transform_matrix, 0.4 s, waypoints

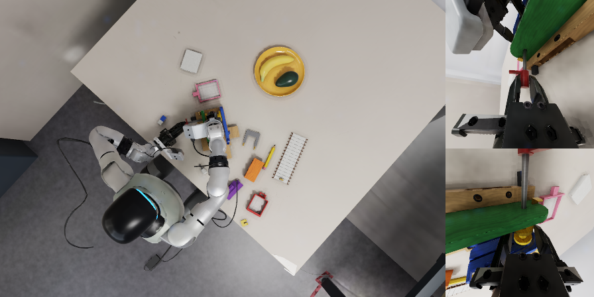R 355 80 58, 24 35 -90, 48 77 43, 39. L 259 141 52, 98 -7 -19, -20 -31 -93, 16. Camera 266 -65 1327, 3 3 -100, 71 -70 0
right matrix: -0.843 0.480 0.243 0.355 0.538 0.766 0.351 0.080 -0.017 0.427 -0.904 0.058; gripper: 0.039
left matrix: -0.004 -0.199 0.980 0.259 -0.947 -0.313 -0.067 0.141 0.320 -0.929 -0.187 0.052; gripper: 0.016

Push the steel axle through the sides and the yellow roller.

right matrix: -0.843 0.481 0.242 0.355 0.538 0.766 0.352 0.080 -0.016 0.426 -0.904 0.058; gripper: 0.035
left matrix: -0.001 -0.195 0.981 0.270 -0.948 -0.312 -0.063 0.134 0.318 -0.930 -0.185 0.052; gripper: 0.011
